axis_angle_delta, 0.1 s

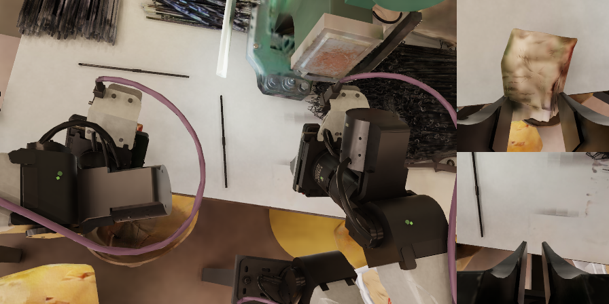R 186 -267 108, 59 9 -80, 16 -99 1, 17. L 152 25 69, 67 -10 -74, -10 -99 4, 51. Camera 3 -16 703, 29 -21 -94, 10 -96 24

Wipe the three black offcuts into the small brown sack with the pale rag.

right position: 0.0 0.0 0.0; rotation: -0.38 0.93 0.03 0.1; gripper: 1.8
left position: 2.4 3.3 -1.2; rotation: 0.31 0.91 -0.26 13.4; gripper: 1.1
